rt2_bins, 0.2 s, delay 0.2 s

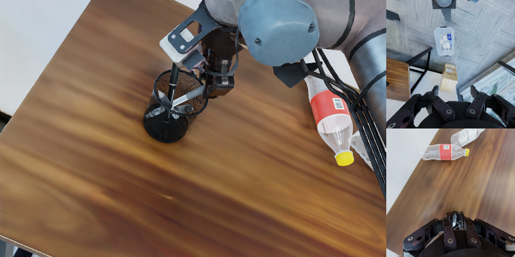R 657 -225 116, 2 -17 -98, -100 -8 0, 32. L 370 468 268, 48 -2 -88, 1 100 -1, 88. Camera 157 22 706, 54 -29 -79, -3 -95 32

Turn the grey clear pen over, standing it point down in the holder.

0 128 128 127 128 128 127 255 128 128 128 128 128 128 0
